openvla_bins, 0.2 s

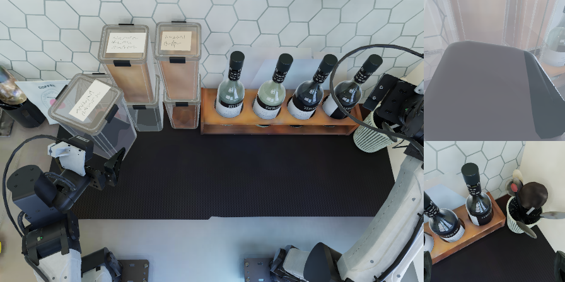R 370 -78 557, 34 -34 88, 88 45 -17, 98. L -252 11 673, 36 -71 61, 92 36 -14, 92. Camera 881, 4 -41 -91

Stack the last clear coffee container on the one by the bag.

128 128 128 128 128 128 255 110 121 127 131 121 110 178
